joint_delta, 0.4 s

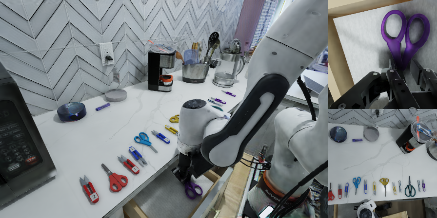R joints 29 -10 -6 -169 4 158 39, 284 129 -99, -8 3 -100, 34 94 0, 28. Camera 152 512 478, 48 -70 -53, -81 -59 5

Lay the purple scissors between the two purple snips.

R500413451578554229428472
